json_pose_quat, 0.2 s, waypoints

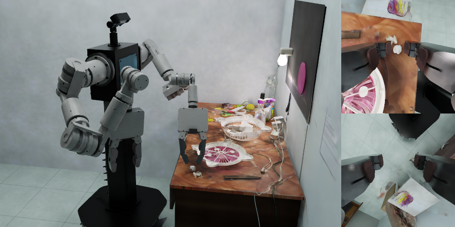R 270 -443 94, -9 3 -100, 68 73 -4, 101. L 530 -221 46, 17 -54 -82, -95 -31 0, 46. Camera 947 -1678 862, -32 88 -34, 94 34 0
{"right": {"position": [0.270, -0.443, 0.094], "rotation": [0.049, -0.369, -0.928, 0.004], "gripper": 0.101}, "left": {"position": [0.530, -0.221, 0.046], "rotation": [0.175, 0.773, -0.562, 0.239], "gripper": 0.046}}

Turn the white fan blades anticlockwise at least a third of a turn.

{"right": {"position": [0.270, -0.444, 0.093], "rotation": [0.049, -0.372, -0.927, -0.001]}, "left": {"position": [0.531, -0.221, 0.060], "rotation": [0.175, 0.772, -0.560, 0.242]}}
